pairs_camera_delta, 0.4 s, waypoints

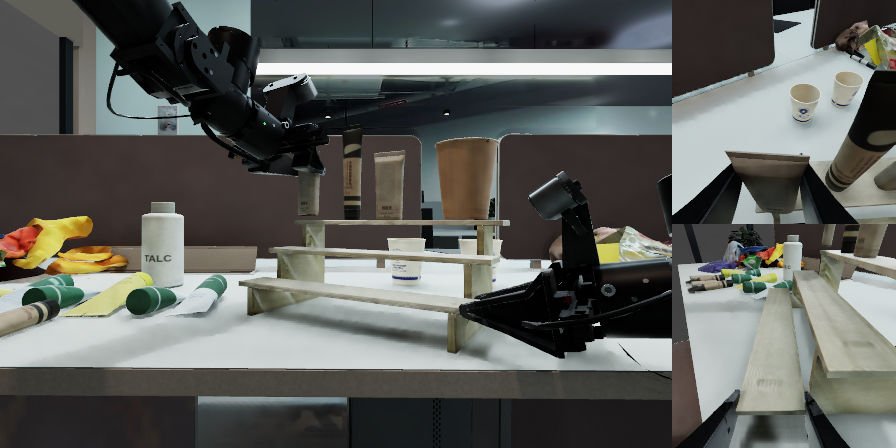R 135 76 354, -82 16 55, 56 1 83, 49. L -41 -80 580, 55 33 77, 81 0 -58, 38. Camera 116, 0 -100 0

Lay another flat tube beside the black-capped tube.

R: position x=+0 y=+0 z=+0 rotation rx=-0.1 ry=+0.0 rz=+0.0 grip=-7 | L: position x=-48 y=+1 z=-37 rotation rx=-12.8 ry=-6.6 rz=+8.4 grip=-7
